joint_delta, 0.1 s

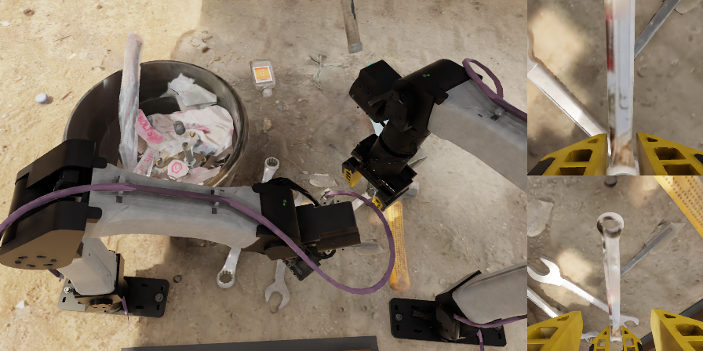R joints 35 87 73 -78 -11 82, 188 -141 146, -13 13 -98, -73 -68 0, 45. L joints -79 98 68 -45 -10 -31, 97 -38 76, 22 -21 -95, -73 -69 -1, 18. Camera -113 12 734, 48 4 -88, 8 -100 -1

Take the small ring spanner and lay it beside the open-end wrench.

R473511491510471464499 L500500500500501500482
